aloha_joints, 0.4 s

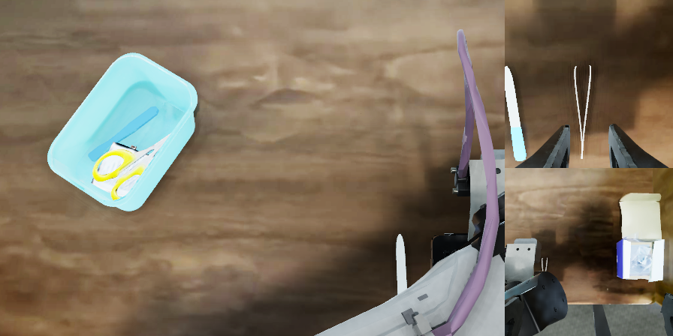R joints 15 75 92 -80 8 13, 275 -260 309, 46 -2 -89, -1 -100 2, 90. L joints -63 144 128 -65 -10 -62, 262 -143 50, 23 -6 -97, -1 -100 6, 26. Camera 148 -2 700, 30 8 -95, 2 -100 -8
[-1.104, 2.506, 2.226, -1.131, -0.175, -1.088, 0.28, 0.259, 1.310, 1.604, -1.396, 0.137, 0.229, 1.00]

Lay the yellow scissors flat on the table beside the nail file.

[-1.053, 2.389, 2.197, -1.219, -0.138, -0.962, 0.29, 0.259, 1.310, 1.604, -1.396, 0.137, 0.229, 1.00]
